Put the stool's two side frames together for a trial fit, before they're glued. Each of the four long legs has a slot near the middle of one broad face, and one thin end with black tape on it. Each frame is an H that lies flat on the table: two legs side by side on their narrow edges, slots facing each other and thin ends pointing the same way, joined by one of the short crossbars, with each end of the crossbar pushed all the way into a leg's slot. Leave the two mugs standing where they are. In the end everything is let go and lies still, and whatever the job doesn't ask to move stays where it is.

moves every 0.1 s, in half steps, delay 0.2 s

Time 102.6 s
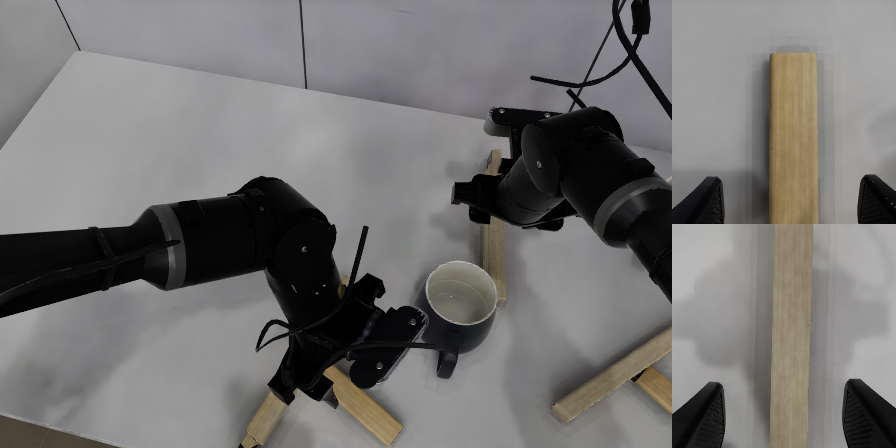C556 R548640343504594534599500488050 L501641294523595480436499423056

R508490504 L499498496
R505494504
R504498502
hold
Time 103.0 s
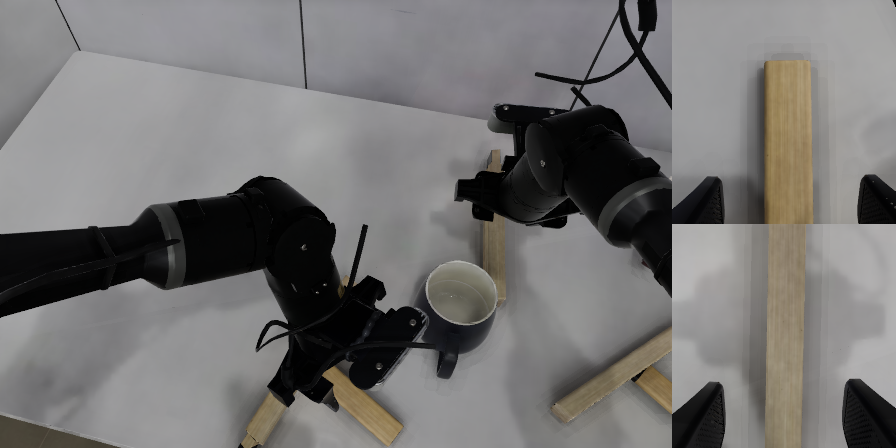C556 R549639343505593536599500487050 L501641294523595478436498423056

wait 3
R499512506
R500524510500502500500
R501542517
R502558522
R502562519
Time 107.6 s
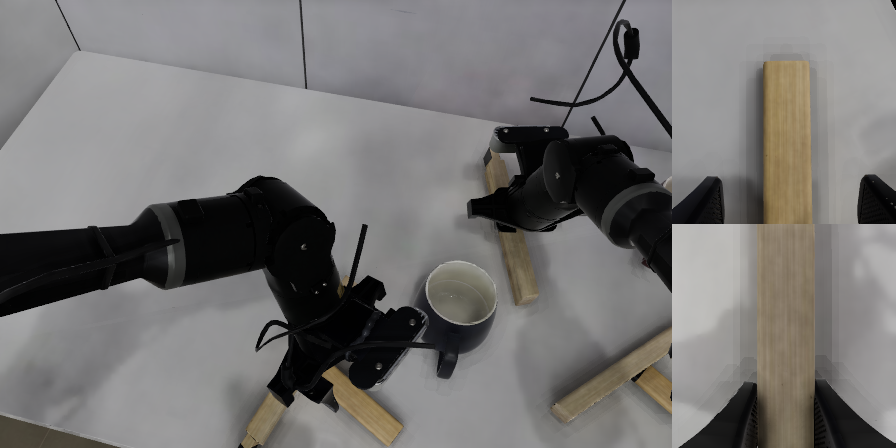C556 R556654351496593537600501507021 L501641293523595478436498423056

R529502498499470498490
R518504497499480498490
R509502495497492500528
R505502496497496500528
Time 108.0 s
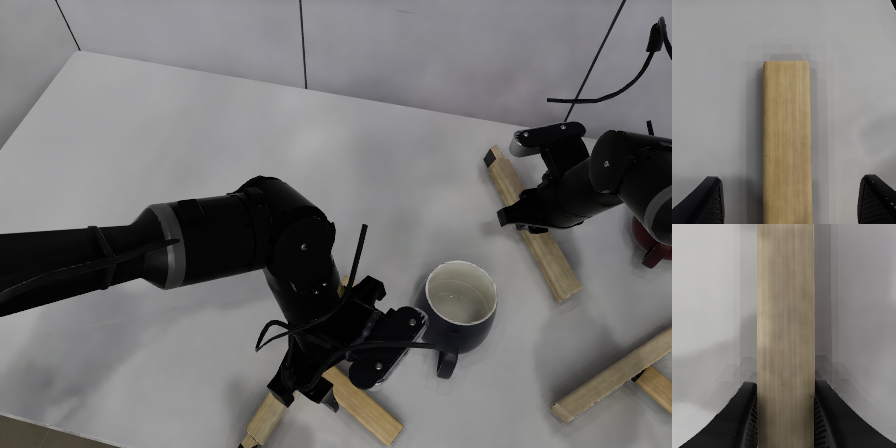C556 R562654351489593536596501527021 L501641293523595478436498423056

R504502495497498500522
R502490499
R500484500
R500484500
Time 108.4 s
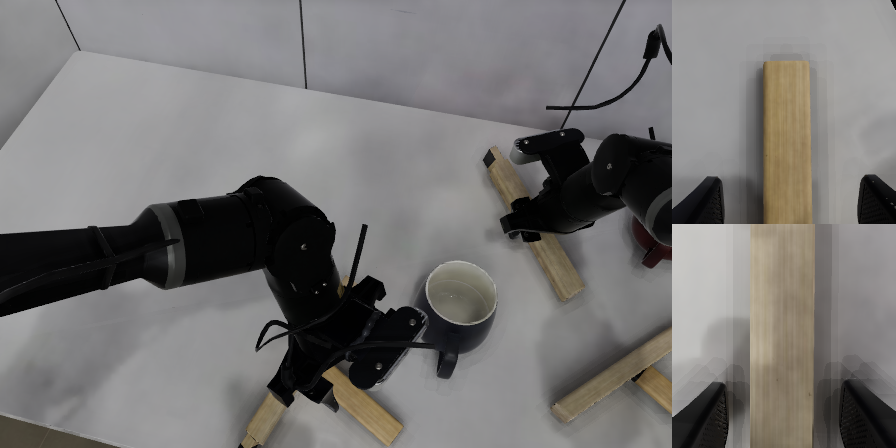C556 R562656351488594533595502530047 L501641293523595478436498423056

R500484500
R500486500
R501486502
R501488502
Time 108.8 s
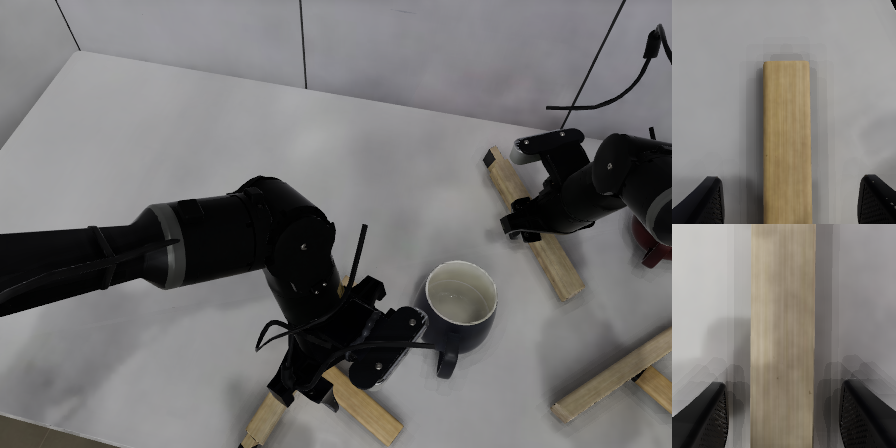C556 R562656350488594533595502530047 L501641293523595478436498423056

R501490502
R502474496
R503456490
R511438471500502503500
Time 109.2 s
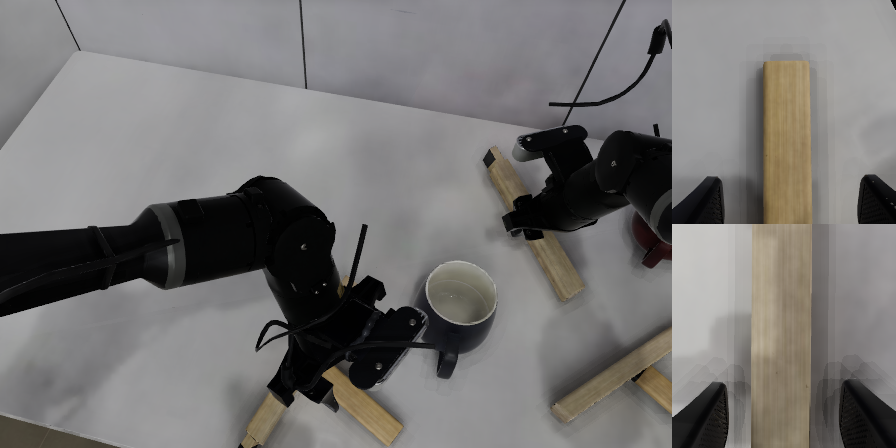C556 R563654350488593534595502530047 L501641293523595478436498423056

R519430452499506506500
R524446433501504507500
R525466418502502509500
R522482414503498508500
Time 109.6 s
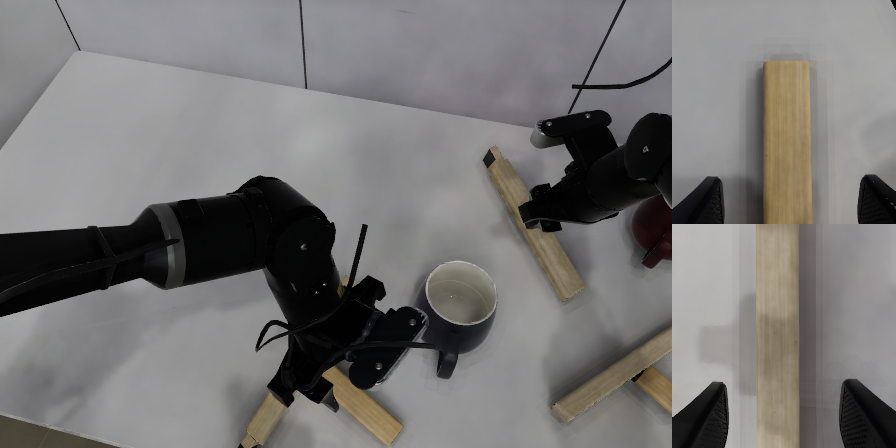C556 R565644346487593535596503528047 L501641293523595478436498423056

R514492446
R514494453510498500500
R513498455513498497500
R515502451513498497500
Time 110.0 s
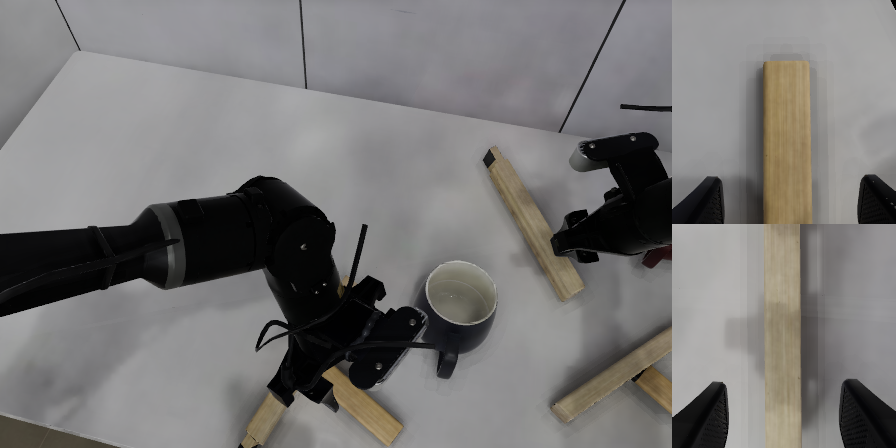C556 R568639333483592535596507529047 L501641293523595478436498423056

R514502459513496497500
R513502467513498497500
R510502480509498498500
R508502484509500498500
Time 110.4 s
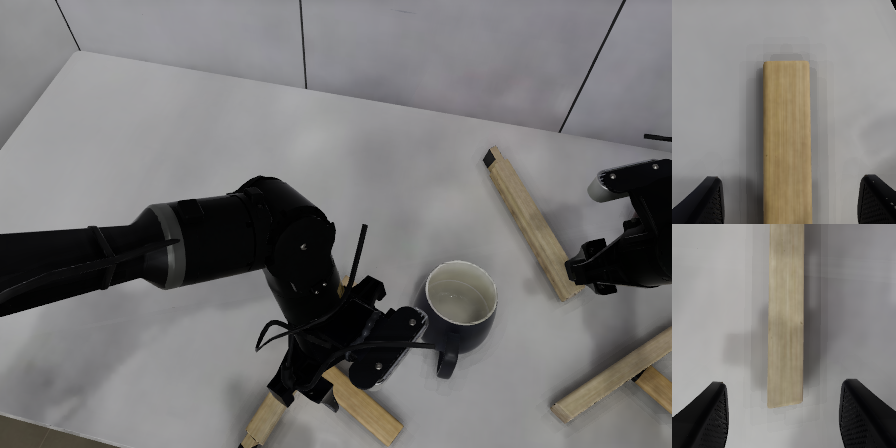C556 R570638325483590541595504531047 L501641293523595478436498423056

R506504485506502498500
R506506485506502498500
R507506487
R507506487504502499500
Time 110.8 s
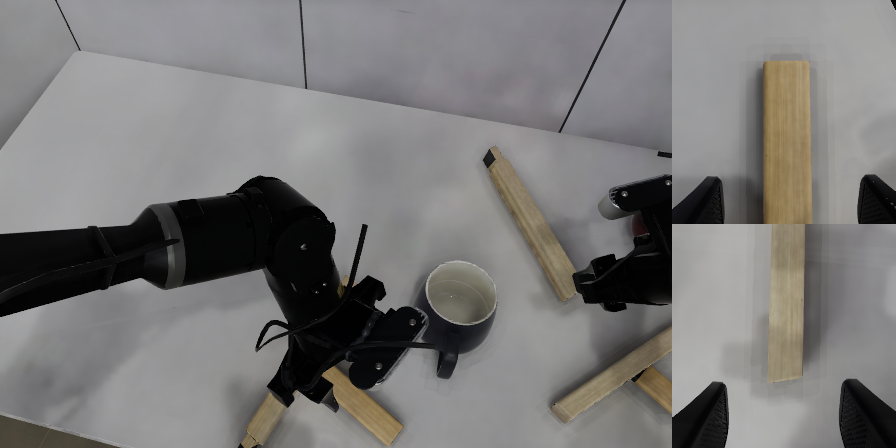C556 R571638321483588544595503531047 L501641293523595478436498423056

R507506487506504501500
R505506491504502499500
R505504496
R503504500
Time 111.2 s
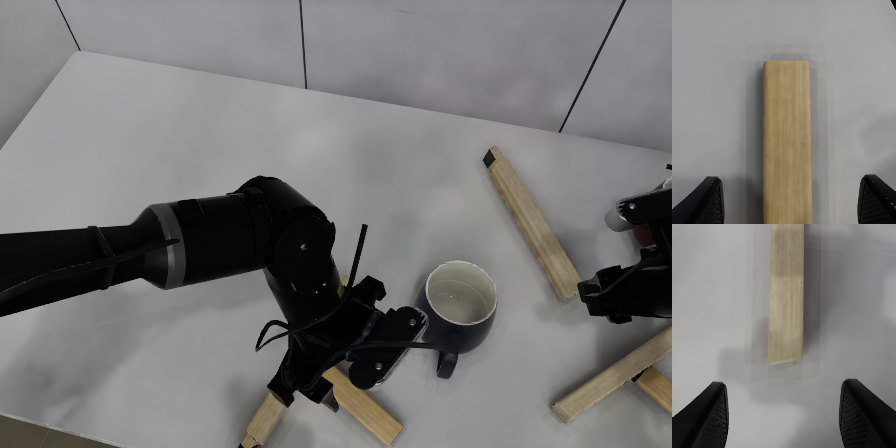C556 R572638318483587546595502531047 L501641293523595478436498423056

R503504500
R501506502
R501506502
R501506502
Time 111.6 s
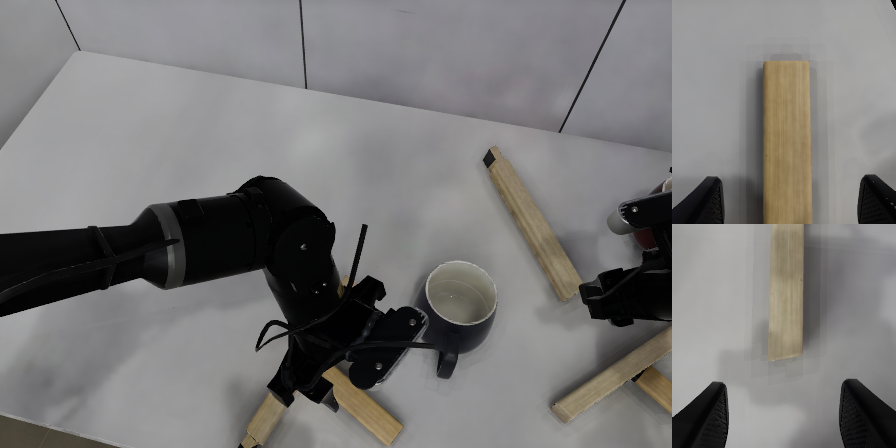C556 R572638318483587546595502531047 L501641293523595478436498423056

R501504502
hold
hold
hold
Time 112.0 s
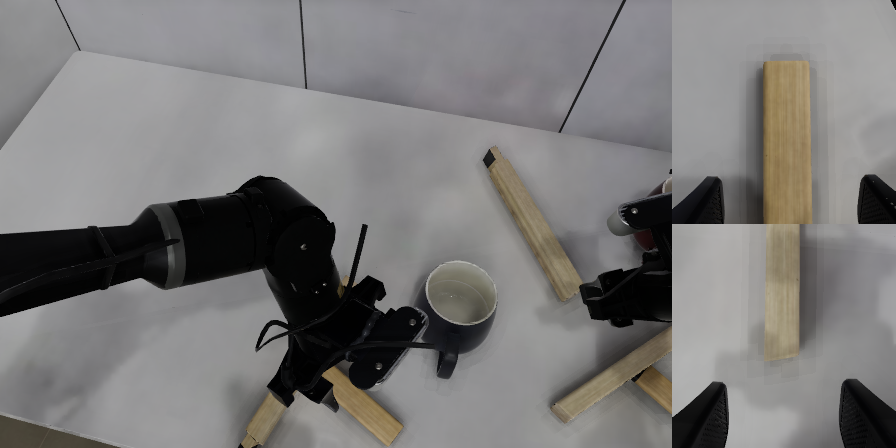C556 R572638318484587547595501530047 L501641293523595478436498423056

R496514508 L505510496
R493526518 L509522493
R489544529500502500500 L519540488
R487552533 L523550484
R487550533 L525552483
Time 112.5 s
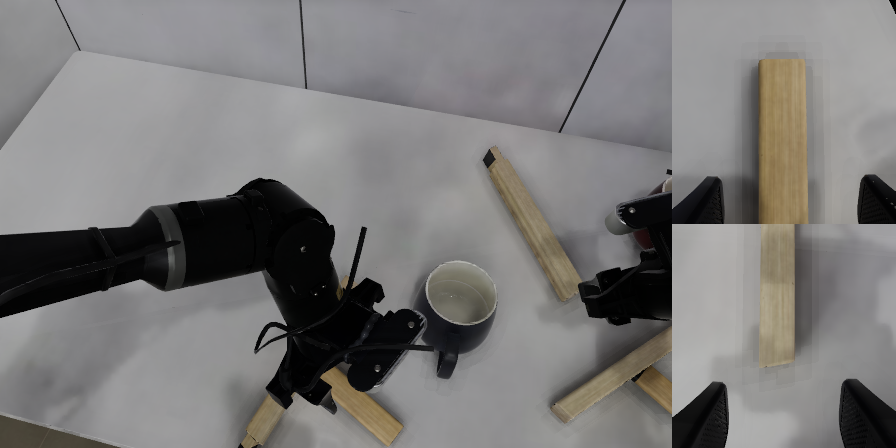C556 R572640320484587547596501530047 L501642293523595478436497423056

R490536523 L520540487
R492530519 L517534489
R493524518 L515532491
R492524516 L515530491
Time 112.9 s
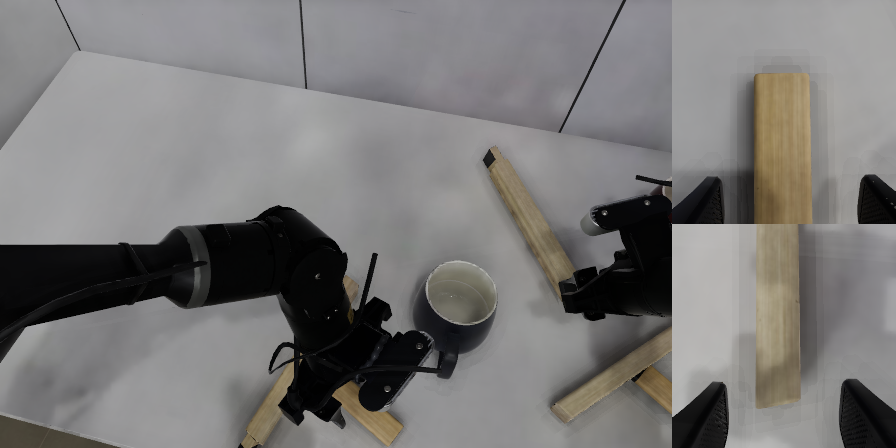C556 R571648324485587547596501529047 L503649291523595478436497423056

R494520515 L514528492
R494516515 L514526492
R495514514 L511524491
R495514514 L511524491
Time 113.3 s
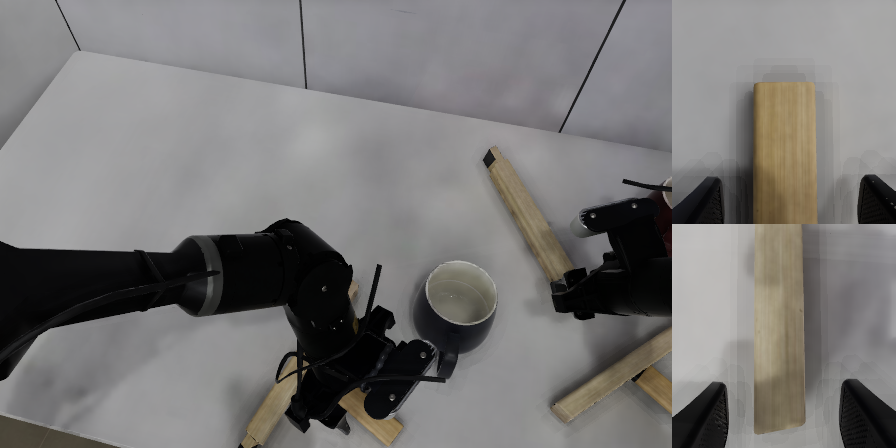C556 R570651326485587547596501529047 L504652290523595478436497423056

R495514514 L511524491
R495508514 L509520493
R496504511 L508514494
R497500510 L506510495
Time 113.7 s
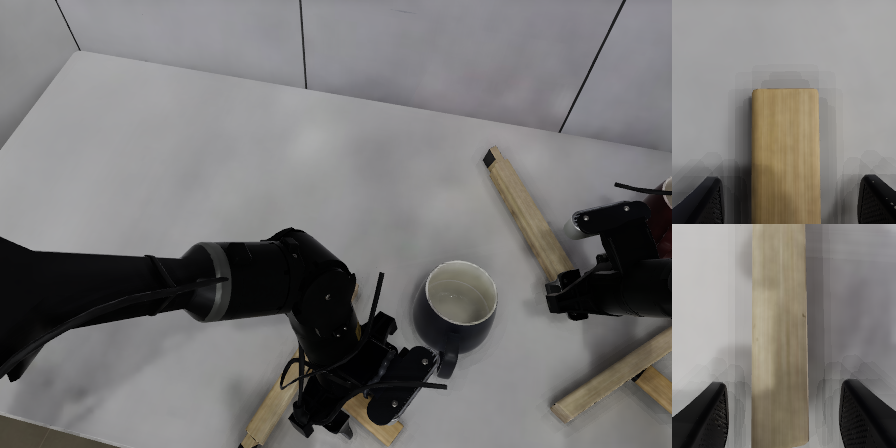C556 R570654327485587547596501529047 L505654290523595478436497423056

R499498508503500500460 L506508495500502500460
R499496508503500500460 L506508495500502500460
R498496507500500500467 L506508495500502500460
R499498506500500500480 L506508495500502500473
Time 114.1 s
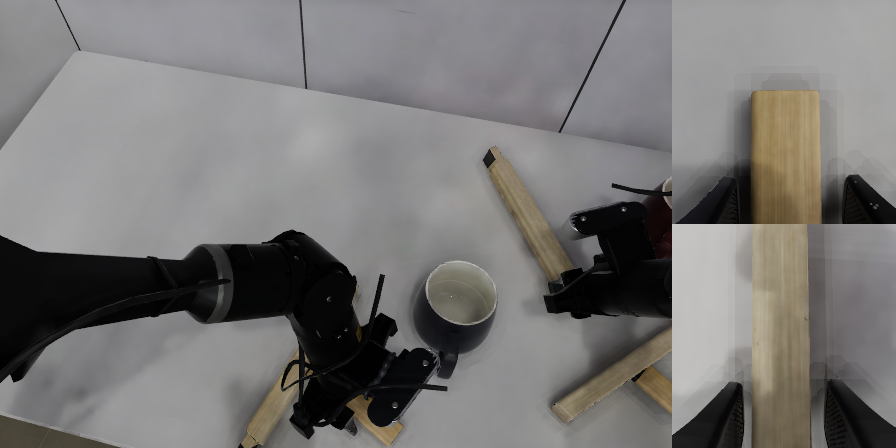C556 R569655327485587547596501529027 L505655290523595478436497423035

R500498503500500500480 L506506495500502500473
R500498500500500500480 L505506496500502500473
L503506498
L500506500
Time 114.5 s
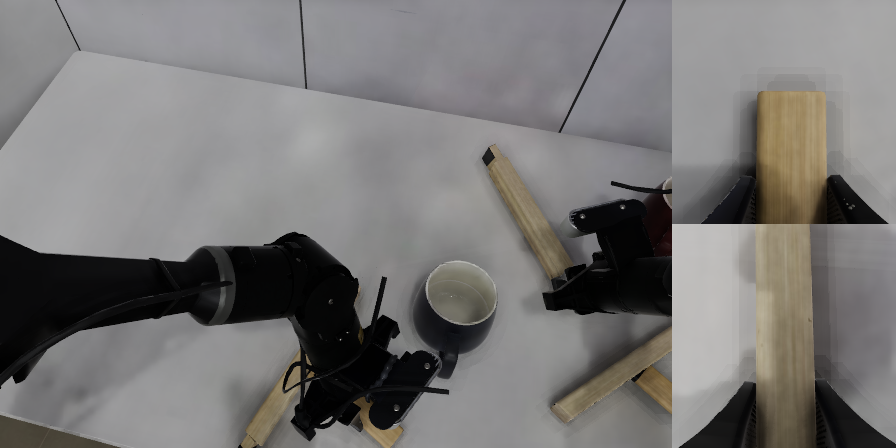C556 R569655328485587547596501528021 L506655289523595478436498424028

L500506500
L500506500
L500506500
L500506500
L500506500
L500506500
R498484501 L500492500
R498470501 L500480500
R498442501 L494462512503500500490
R498418501 L490444526
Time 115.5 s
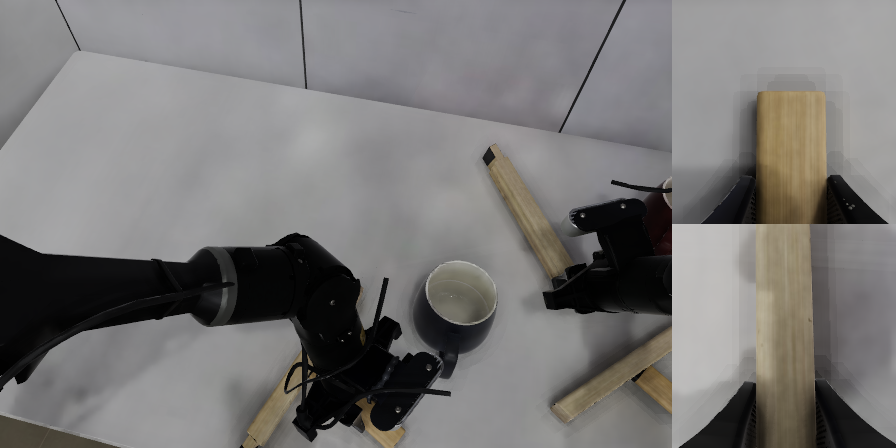C556 R569654328485587547596502528021 L506655289523595478435498424028

R489416506504490495490 L478438547509502495490
R482426509505482491490 L470436566514502492490
R469446516509470485490 L463442577517502492490
R462460519512462483490 L460444579518504491490
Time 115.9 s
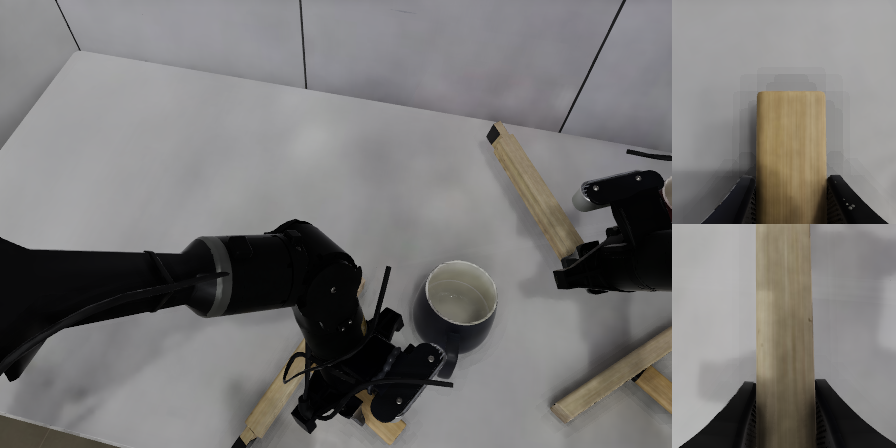C556 R568643330484587547595500531021 L505650291523595478434499425028

R456466522512458480490 L456444577519504492490
R454466523514456479490 L454444574519506492490
R456466522516456478490 L450444569521504494490
R458468520516456478490 L446444567519504495490
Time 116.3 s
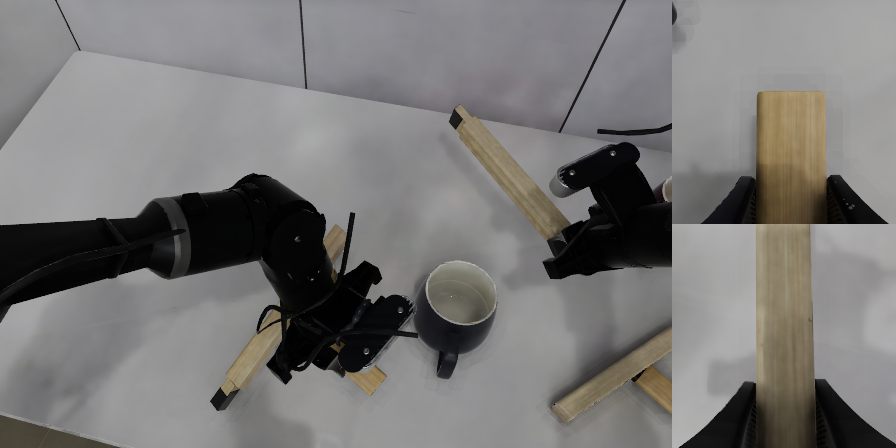C556 R561635334482585549586489551021 L499644304527595486433508426028

R458470517516458478490 L443442564519504495490
R458472517516458478490 L439442562519504495490
R458472515514458476490 L439440558522504496490
R459472512516458475490 L436438555522504496490
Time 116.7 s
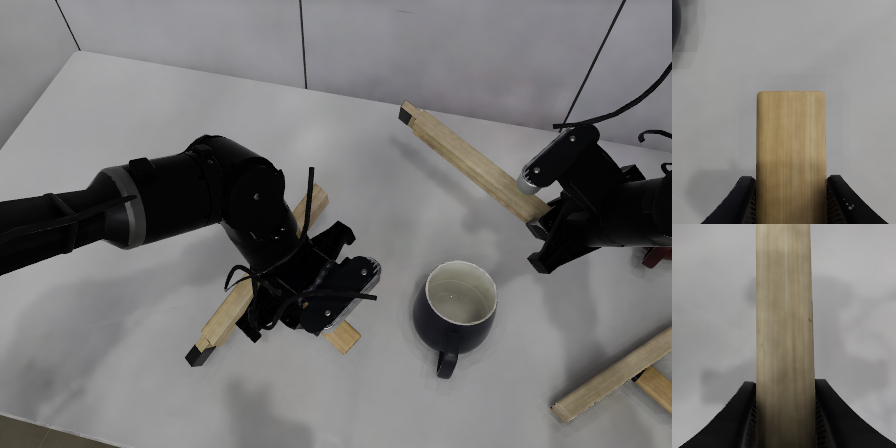C556 R555631337480583552572476566021 L493639312529595492432515428028

R459474509516460475490 L432438550522504498490
R459476506516460475490 L430440544522504498490
R461472505519460475490 L428438538523504500490
R461470502522460476490 L426436535523502500490
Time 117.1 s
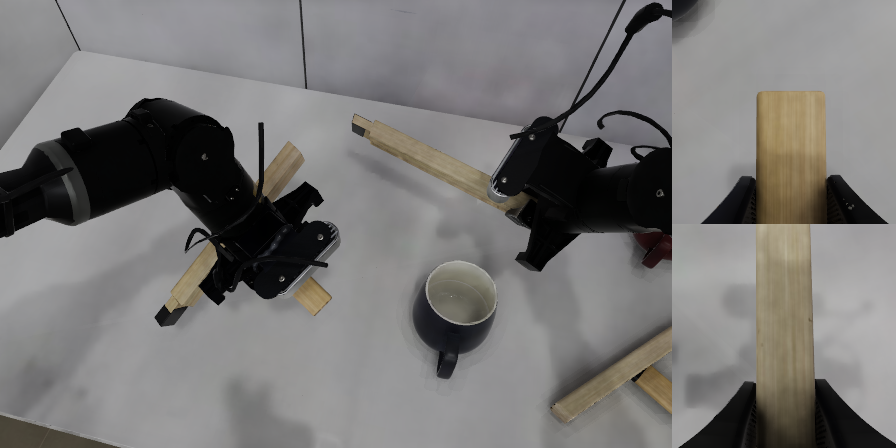C556 R547626339478582553548462579021 L484631320532595501430524432028

R462468499522460476490 L424436523523502500490
R460464498524462476490 L424436516523502500490
R459468493524462476490 L432432500523504500490
R459472489524462476490 L439430489522504498490
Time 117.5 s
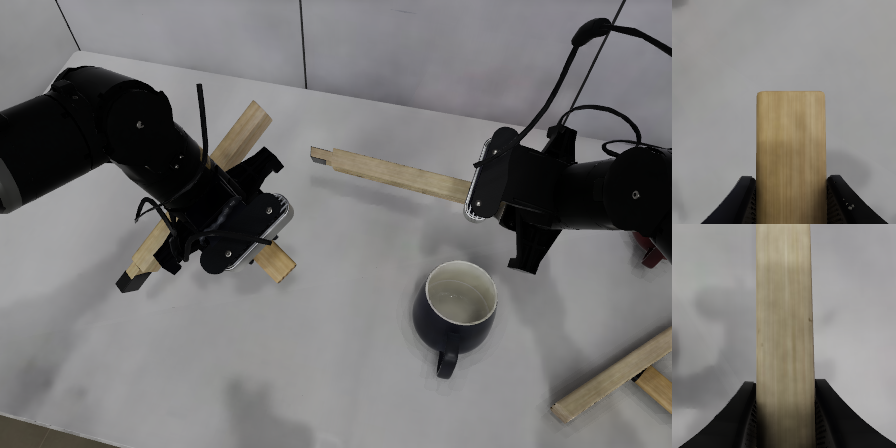C556 R541623338476580555527451583021 L476623325533594510430532436028

R457480477522462476490 L464434473522508496490
R455486472522462476490 L485440464521510494490
R451490460520460477490 L514458466519514495490
R446494453520460477490 L536470472519516498490
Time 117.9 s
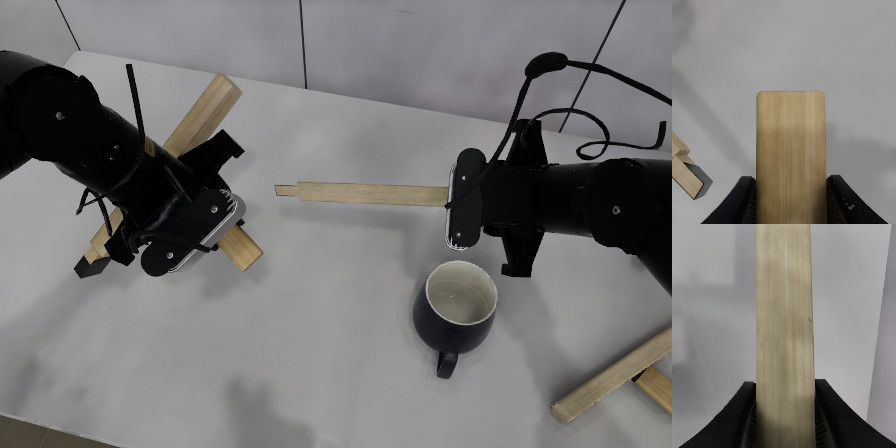C556 R532619335473577558498439580021 L470613321537591518428540444028

R443498443518462481490 L544486488517514499490
R442502439518462484490 L545492503518512501490
R458502452514472489490 L533494513516508501490
R463502455511476491490 L524496512514502499490
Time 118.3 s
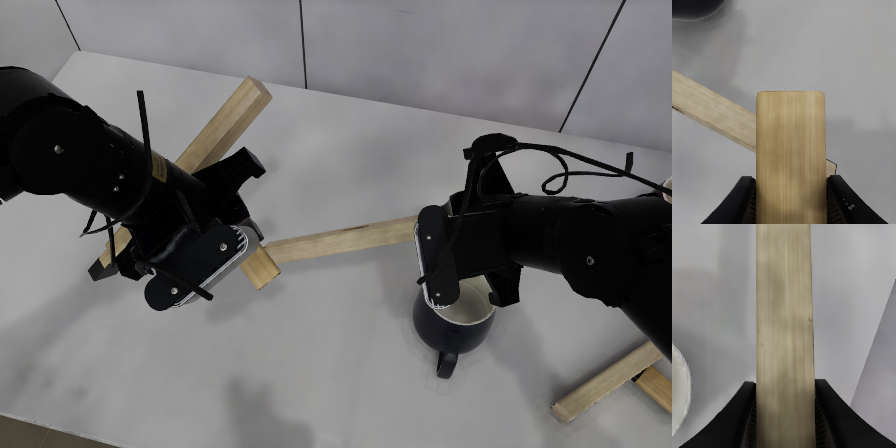C556 R523619326469575558474435571021 L477612316539590520422543456028

R465502459509478493490 L515496509512500499490
R469502460509480493490 L509498505509498498490
R473504465509482495490 L505500504507498499490
R478504472508486497490 L502500503507498499490
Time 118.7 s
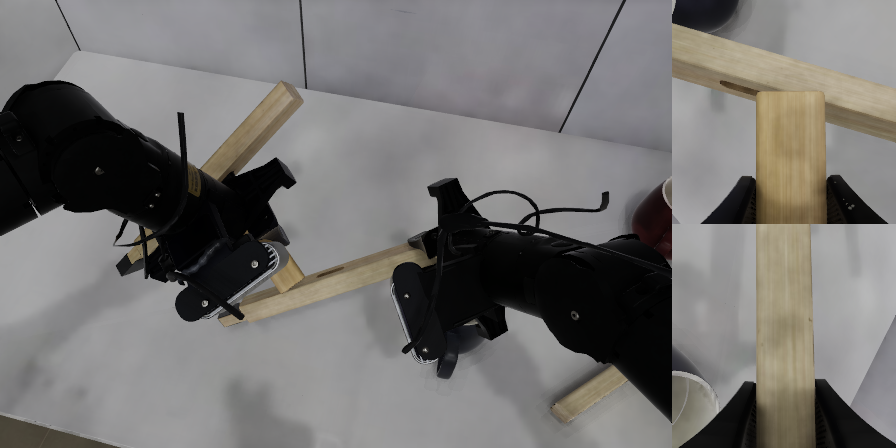C556 R517619319465575556462434565021 L482613316539589522420545460028

R485500484506492498490 L498496504506496498490
R487500487504494499490 L496496505504496499490
R490500487506496501490 L496496505504496499490
R492500486504496502490 L496494505504496499490
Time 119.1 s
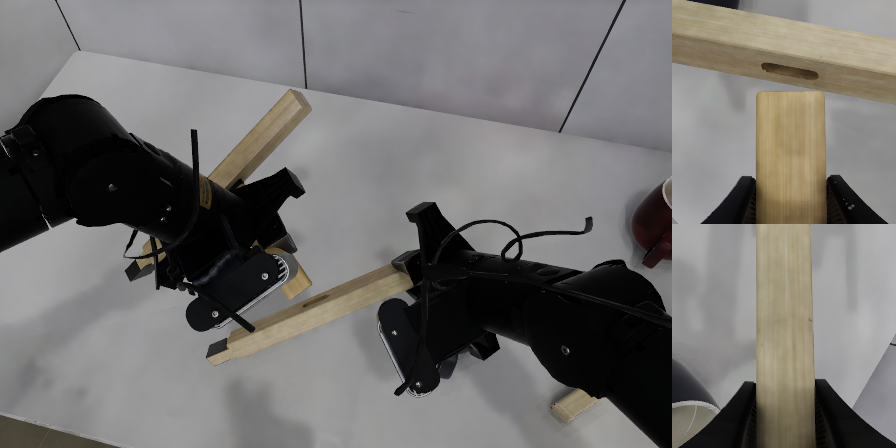C556 R513620315462575555456433560021 L483615316539589523420545461028

R492502486504496502490 L496496505504496499490
R492500486503494500490 L496496505504496499490
R489500486504494499490 L496496505506498498490
R493500491 L495494506506498498490
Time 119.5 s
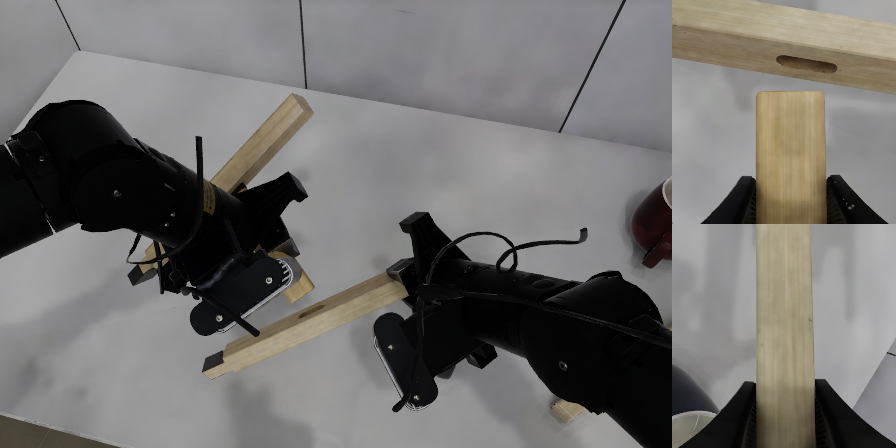C556 R512620312461574554453433558021 L484616315539589522420545460028

R495500494 L493492508504498499490
L493488508504498499490
L493488508506498501490
L493488508504498499490
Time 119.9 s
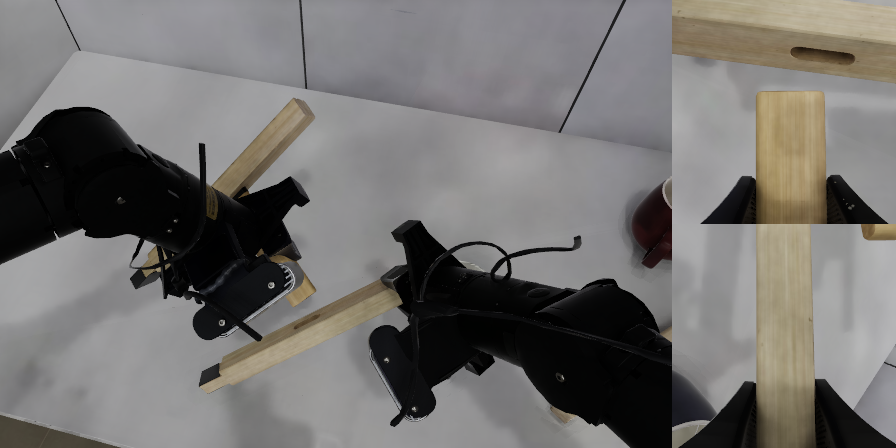C556 R511620311461575554451433556021 L484617315539589522420545460028

L494488505
L497488502
L497490502
L498494501
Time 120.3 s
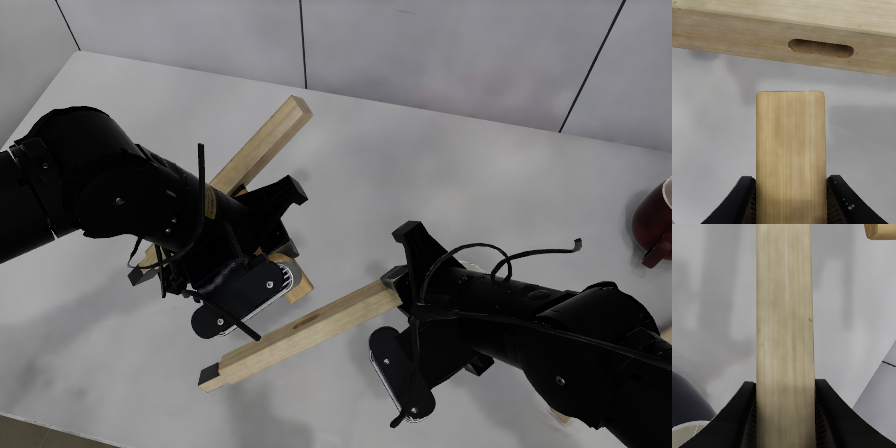C556 R511620311460574555452433556021 L483616315539589524420545461028

hold
hold
hold
hold
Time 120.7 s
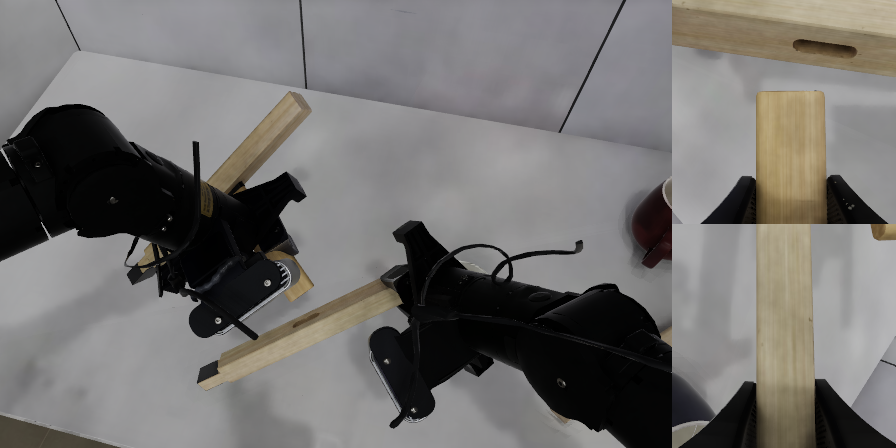C556 R511620311460573555452432556021 L483615315539589524420546461028

L502508493500498500490
L505516486500496497490
L507524482
L508528478500498497490
L511528479499498496490
L511528479
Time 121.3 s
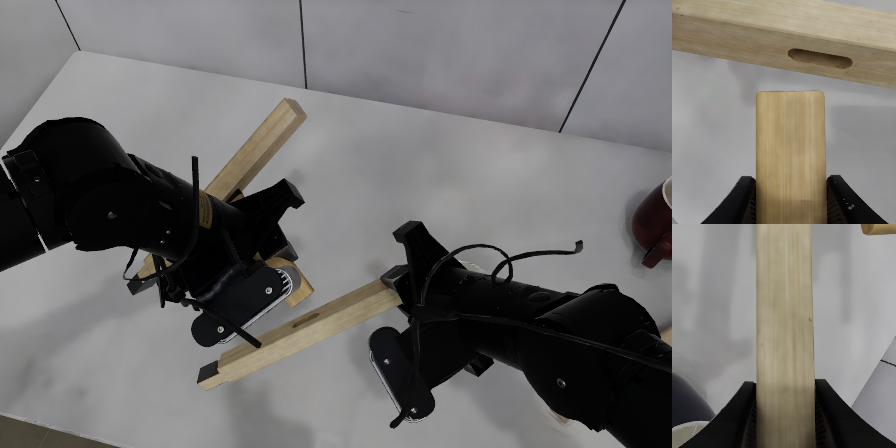C556 R511620311460573555452432556021 L483617314540588525422547458028

L512524486
L508520494
L506516498
L504518499
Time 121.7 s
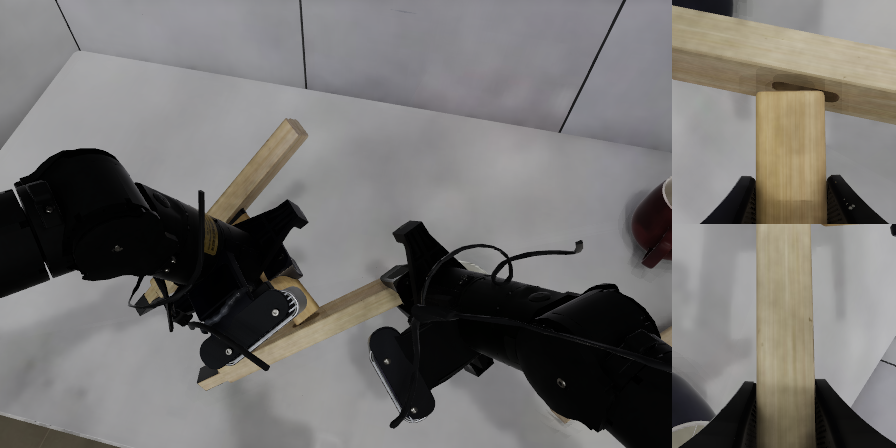C556 R511620311460573555452432556021 L484620311541588525423548457028

L503518500
L504520502
L502522503
L502524503
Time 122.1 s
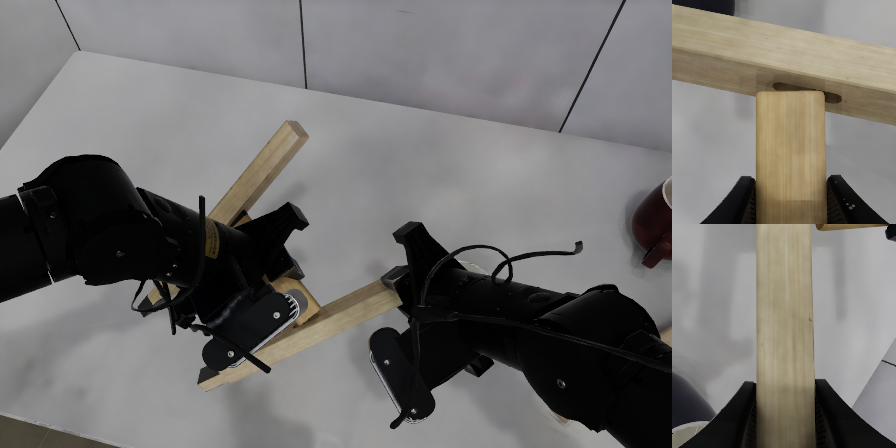C556 R511620311460574555452432556021 L485621312541587526424549457028

L497524500500502500490
L493524498
L491522495
L487518493
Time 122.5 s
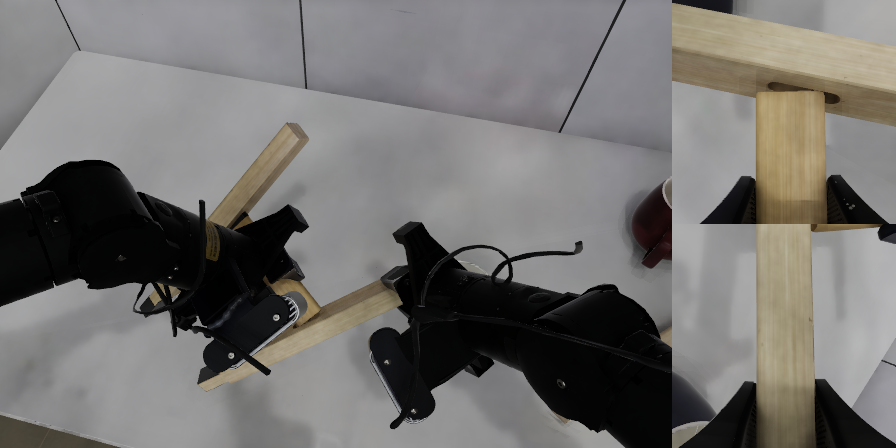C556 R511620311461574555452433556021 L484623312542587526424550458028

L484518492498500501490
L484518492
L487518493
L491518495
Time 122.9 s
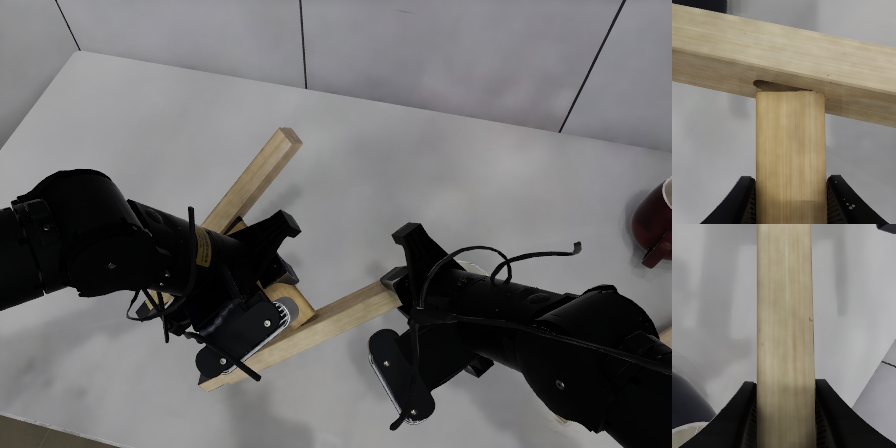C556 R511620310460574555451433556021 L483623311543586527425550458028

L492518496
L492518496
L492518496
L494518495
L494518495
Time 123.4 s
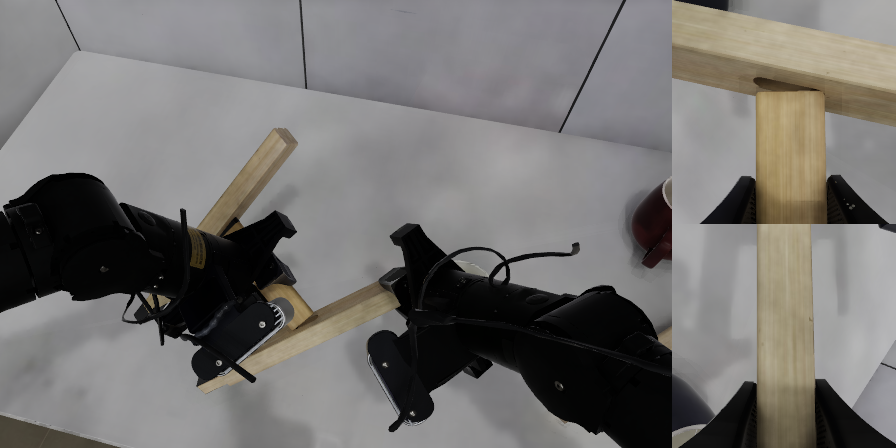C556 R510620310460574555451433555021 L483623311544586527426551457028

L494516495
L494514495
L492512496
L493512498
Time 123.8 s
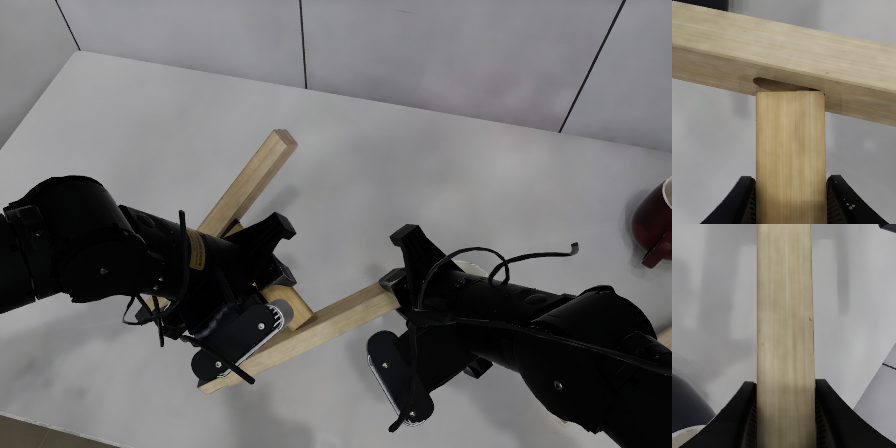C556 R510621310460574554451433556021 L483624311544586527426552457028

R501496502 L496508498
R501498502 L496508498
L496508498
R501498502 L496508498
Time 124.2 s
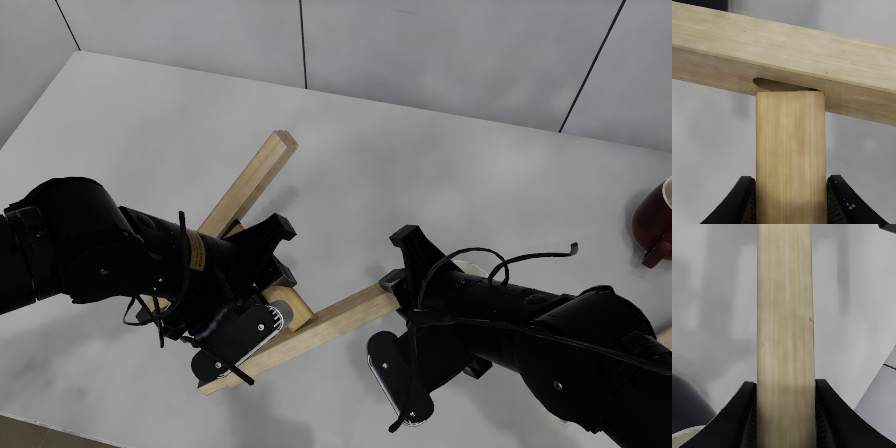C556 R510621310460574554451433556021 L483624311544586527426552458028

L496506498
L496506498
L496506498
R501496502 L496506498
R500496503 L501504494504498505490
R500496503 L504504489509494505490
R500496503 L507502489512492506490
R500496503 L509500488516490505490
R498494504 L510498487516492505490
R498492504 L512500486519492505490
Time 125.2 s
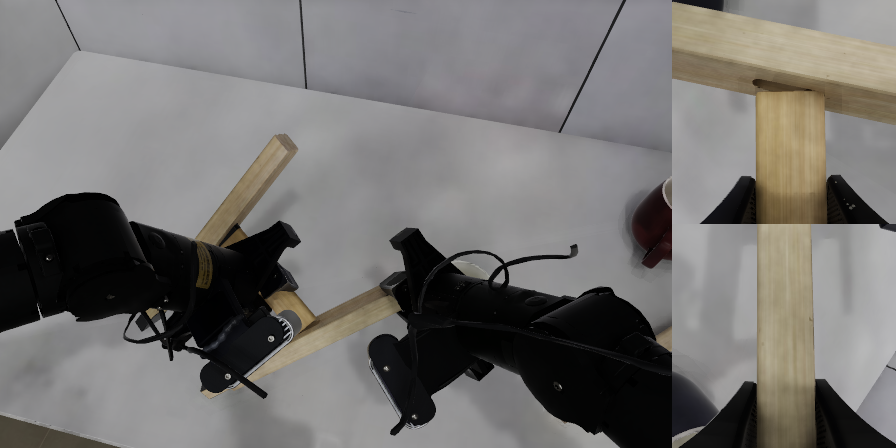C556 R511622310461575554450434556021 L483624310541586532426551457028

R496492505 L512500483519492505490
R496492505 L514500482516492505490
R497492502 L516492485518490507490
R497494502 L519484488518492507490
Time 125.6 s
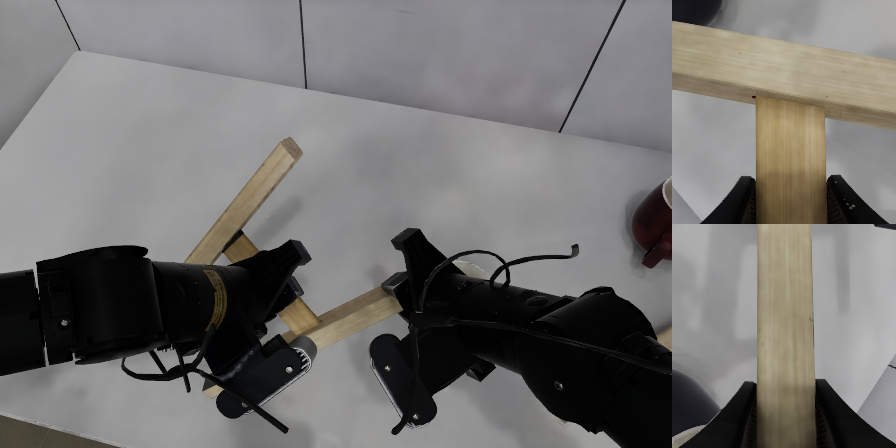C556 R511622310461575553450434556021 L484624309536583543425553461028

R492486509505500506490 L521486484511498507490
R487480513507500509490 L524488482504502505490
R483476513509500511490 L527492476497506502490
R478472517511500514490 L534496471494510502490
